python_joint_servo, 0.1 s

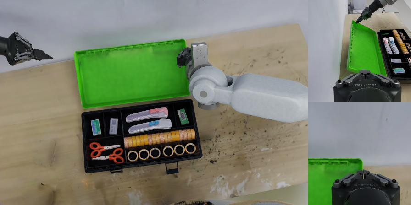R joints -20 50 -52 99 91 -7 61, 582 -167 157, 74 -7 -67, -8 -100 2, 3. L joints -12 -53 84 -26 -68 -26 88, 591 256 250, -8 -74 -67, -99 10 0, 0. Camera 86 51 1118, 33 -7 -94, -22 -98 0
right.servo_j([-0.351, 0.869, -0.899, 1.720, 1.582, -0.126, 1.070])
right.gripper.move(0.003)
left.servo_j([-0.209, -0.929, 1.475, -0.460, -1.183, -0.447, 1.528])
left.gripper.move(0.000)

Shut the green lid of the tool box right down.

right.servo_j([-0.444, 0.810, -0.931, 1.882, 1.314, 0.044, 1.165])
right.gripper.move(0.000)
left.servo_j([-0.210, -0.930, 1.479, -0.459, -1.187, -0.448, 1.528])
